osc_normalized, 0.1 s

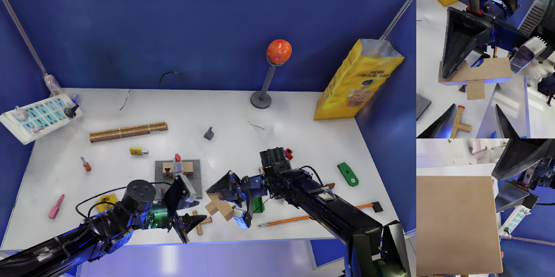R 279 -83 138, -1 91 -41, 14 41 90, 30. L 227 -39 162, 22 -88 -43, -87 -37 31, 39. Camera -2 9 853, 54 -10 -84, -6 -99 8

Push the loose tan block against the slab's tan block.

[0.000, 0.000, 0.000, 0.000, 0.000, 0.000, 0.56, 0.016, -0.039, -0.021, -0.001, 0.000, 0.014, 0.11]
